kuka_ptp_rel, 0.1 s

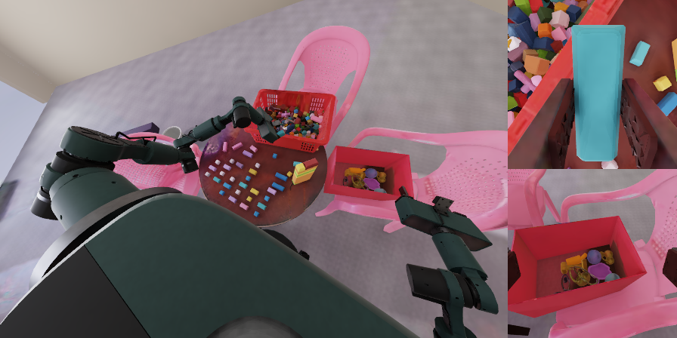R joints 110 -88 56 111 -25 -61 -149, 587 -301 284, 85 8 -53, 9 -100 0, 86. L joints -125 -73 132 -107 -24 78 -3, 643 257 224, 35 -34 -87, -69 -72 0, 23. Base. Head 33 69. Camera 251 35 825, 26 34 -90, 53 -84 -16

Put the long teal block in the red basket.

L: PTP_REL {A1 -0.86, A2 -0.95, A3 -3.00, A4 3.21, A5 1.51, A6 -1.02, A7 -1.11}
L: GRIP(11.7)
